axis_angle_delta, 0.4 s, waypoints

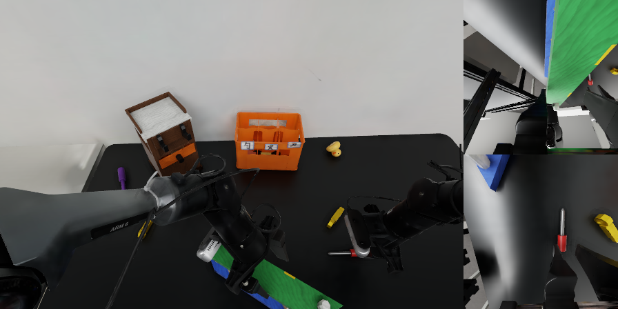R 233 -247 40, 0 17 -99, 100 -3 -1, 29. L 159 -16 132, -30 -47 -83, 82 -58 3, 67. Camera 27 36 628, 65 3 -76, -1 -100 -4

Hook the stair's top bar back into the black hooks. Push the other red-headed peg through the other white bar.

right position: 0.8 -0.7 0.2; rotation: -0.19 -0.97 -0.17 2.5; gripper: 3.0
left position: -0.9 -0.3 -1.8; rotation: 0.37 0.63 0.69 4.9; gripper: 6.8
